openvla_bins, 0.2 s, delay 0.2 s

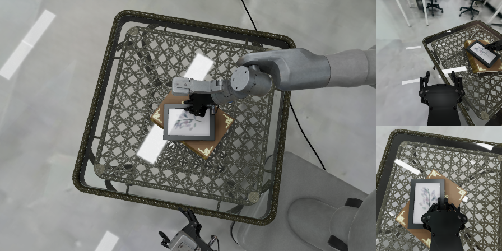R 2 -61 898, -59 16 79, 2 -98 21, 14. L -38 253 759, -63 -38 68, 63 -76 16, 69. Camera 937, 0 -20 -98

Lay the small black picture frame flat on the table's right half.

128 124 110 128 128 128 0 128 128 128 128 128 128 255
